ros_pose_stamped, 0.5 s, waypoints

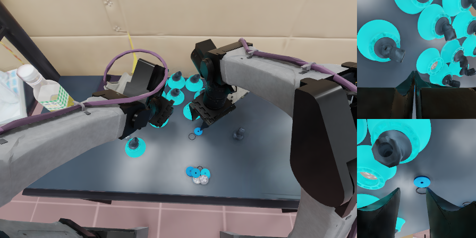R 336 -33 34, 3 2 -100, -78 -62 -4, 36. L 354 62 66, 58 -8 -81, 66 -54 53, 0. Camera 71 8 578, 45 4 -89, 4 -100 -2
right_pose: {position: {x: 0.3357, y: -0.0333, z: 0.0341}, orientation: {x: -0.901, y: 0.434, z: -0.009, w: 0.016}}
right_gripper: {position: 0.0358}
left_pose: {position: {x: 0.3543, y: 0.0618, z: 0.0658}, orientation: {x: 0.842, y: 0.444, z: 0.248, w: 0.181}}
left_gripper: {position: 0.0000}

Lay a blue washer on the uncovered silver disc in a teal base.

right_pose: {position: {x: 0.3244, y: -0.0349, z: 0.0254}, orientation: {x: -0.904, y: 0.427, z: -0.002, w: 0.007}}
left_pose: {position: {x: 0.3591, y: 0.0593, z: 0.0803}, orientation: {x: 0.838, y: 0.439, z: 0.258, w: 0.196}}
